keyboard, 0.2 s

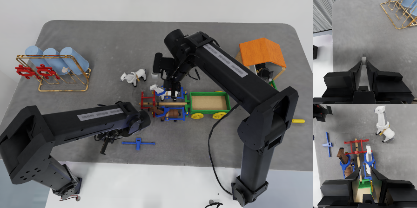R 32 584 352, -31 95 4, 13 0 99, 26. L -218 668 201, -62 77 18, 27 -1 96, 12. Camera 717, -2 90 43, 100 2 0

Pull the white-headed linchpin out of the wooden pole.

R> x1 L> a5 f6 i1 j3 x12
